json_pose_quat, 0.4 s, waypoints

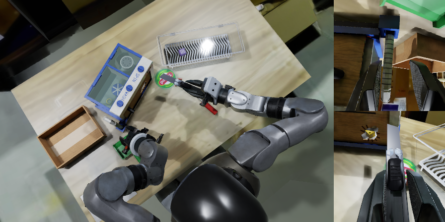R 230 -210 85, 91 31 -28, 33 -94 3, 21. L 281 35 80, 68 10 -72, -20 98 -6, 30. Camera 149 -13 835, 10 -12 -99, -76 -65 0
{"right": {"position": [0.230, -0.210, 0.085], "rotation": [0.088, -0.787, -0.141, -0.595], "gripper": 0.021}, "left": {"position": [0.281, 0.035, 0.080], "rotation": [0.372, -0.106, 0.922, 0.011], "gripper": 0.030}}

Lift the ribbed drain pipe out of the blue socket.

{"right": {"gripper": 0.000}, "left": {"position": [0.315, 0.030, 0.065], "rotation": [0.401, -0.098, 0.911, -0.004]}}
